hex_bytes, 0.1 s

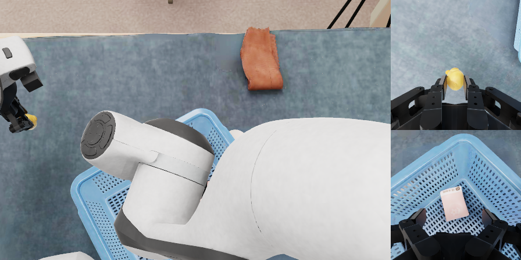R 10 788 175, 43 90 -1, -12 5 -99, 85. L -343 715 296, 0 100 -1, 52 0 -85, 25. Camera 891, 0 94 35, 100 0 0

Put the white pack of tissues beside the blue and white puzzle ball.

7EC7FE8267FF8237D8000800800800800800800FF5
